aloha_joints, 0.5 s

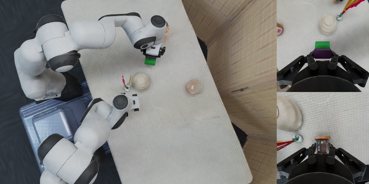R joints 23 10 7 -155 -5 165 5, 350 -40 35, 1 0 -100, -25 -97 -1, 45. L joints -3 26 -1 -109 -13 129 82, 598 173 109, -11 -17 -98, -85 53 1, 59. Camera 393 -141 1495, 4 10 -99, 93 -37 0
[-0.060, 0.457, -0.011, -1.909, -0.230, 2.251, 1.424, 0.69, 0.402, 0.169, 0.116, -2.700, -0.094, 2.883, 0.080, 0.52]

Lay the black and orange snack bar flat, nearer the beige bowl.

[-0.059, 0.457, -0.012, -1.909, -0.230, 2.250, 1.433, 0.22, 0.385, 0.061, 0.145, -2.726, -0.024, 2.791, 0.028, 0.05]
